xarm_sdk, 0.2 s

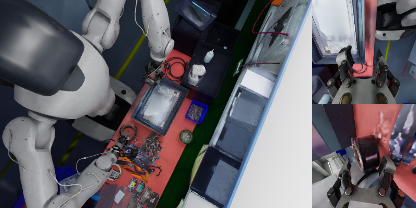R 233 -106 55, 0 74 -67, 0 -67 -74, 85. L 228 250 230, -1 -38 -93, -100 2 1, 66. Camera 417 -51 1098, -11 21 -97, 88 47 0
right.set_servo_cartesian([233.0, -106.2, 55.3, -131.9, -0.2, 0.1])
right.set_gripper_position(602)
left.set_servo_cartesian([228.2, 250.4, 230.4, 179.7, -22.2, -90.7])
left.set_gripper_position(462)

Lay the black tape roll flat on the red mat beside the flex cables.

right.set_servo_cartesian([230.7, -119.6, 52.9, -131.9, 0.0, 0.1])
right.set_gripper_position(605)
left.set_servo_cartesian([228.0, 250.5, 230.4, 179.7, -22.2, -90.8])
left.set_gripper_position(468)
